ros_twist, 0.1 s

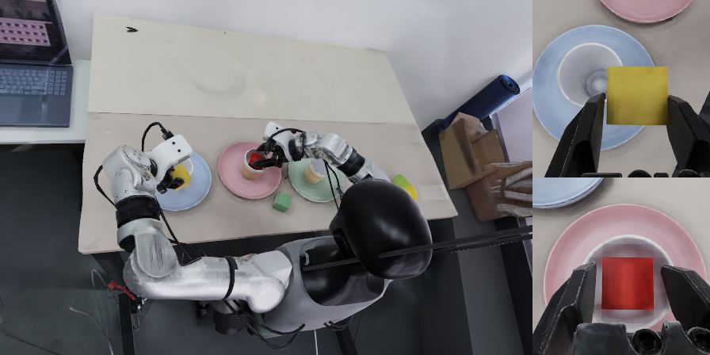R 333 49 98, 24 60 -76, 92 -38 -2, 45. L 251 265 147, 29 -54 -79, -87 -50 2, 39. Camera -80 304 806, 42 -32 -85, -14 -95 29

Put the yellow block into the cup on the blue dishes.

right_twist: {linear: {x: 0.000, y: 0.000, z: 0.000}, angular: {x: 0.00, y: 0.00, z: 0.00}}
right_gripper: {position: 0.044}
left_twist: {linear: {x: 0.028, y: 0.032, z: -0.001}, angular: {x: -0.01, y: 0.00, z: 0.17}}
left_gripper: {position: 0.020}
